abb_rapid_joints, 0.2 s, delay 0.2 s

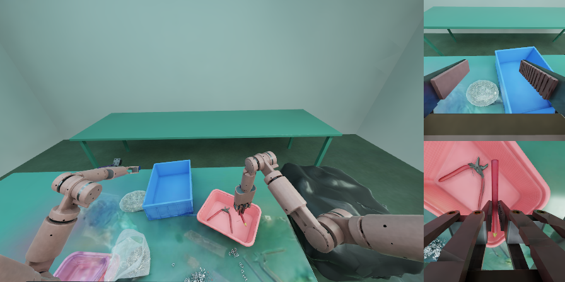R joints -52 107 90 -69 -5 100 8, 474 -126 110, 8 2 -100, 26 -97 0, 10. L joints -96 -93 101 -132 16 84 -22, 603 426 287, 82 0 -58, 0 -100 0, 81. Torso joints 137. Base. Camera 51 0 786, 85 2 -53, 1 -100 -2
T_ROB_R: MoveAbsJ [-51.6,106.7,89.5,-68.9,-5.4,100.1,7.9], vmax, fine, tool0;
T_ROB_R: g_MoveTo 9.8;
T_ROB_L: MoveAbsJ [-95.9,-93.4,100.6,-131.6,16.3,84.1,-21.6], vmax, fine, tool0;
T_ROB_L: g_MoveTo 81.4;
Set_torso [137.3];
Set_base [0.0,0.0,0.0];

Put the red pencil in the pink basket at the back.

T_ROB_R: MoveAbsJ [-53.0,106.7,89.5,-64.8,-5.5,94.0,8.0], vmax, fine, tool0;
T_ROB_R: g_MoveTo 0.0;
